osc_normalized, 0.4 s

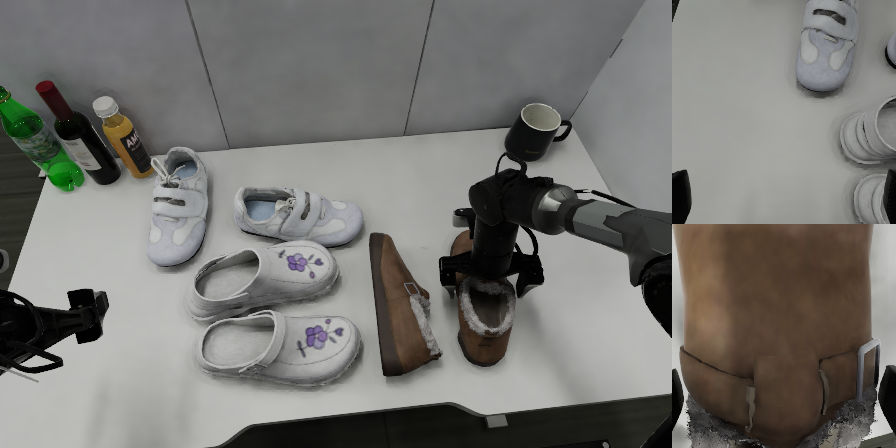R 285 -232 63, -20 -13 -97, -15 -97 17, 101. L 227 355 251, 61 7 -79, 12 -99 1, 101. Camera 26 43 712, 53 -5 -84, -9 -100 0

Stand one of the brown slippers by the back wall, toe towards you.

[-0.002, 0.000, 0.000, -0.002, -0.006, 0.002, -0.18, 0.000, 0.000, 0.000, 0.000, 0.000, 0.000, -0.99]
